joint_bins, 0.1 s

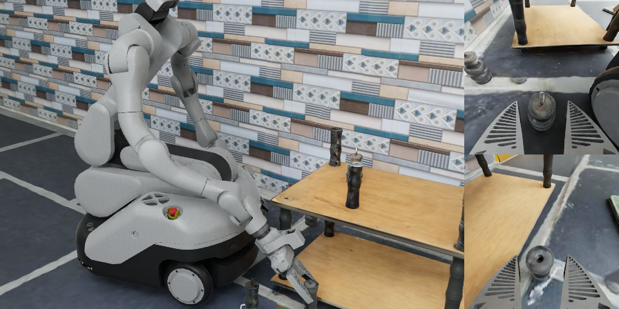R joints -40 -14 -26 -64 28 -26 -12, 590 -171 127, 65 6 -76, 10 -99 0, 89. L joints 88 43 17 -70 -33 -20 -10, 242 370 90, 66 -21 -72, -30 -95 0, 88. Base. Camera 872 -1616 1118, -33 88 -34, 93 36 0

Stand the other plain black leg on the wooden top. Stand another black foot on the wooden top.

130 129 127 133 127 130 129 191 126 127 129 130 128 128 127 191 128 128 128
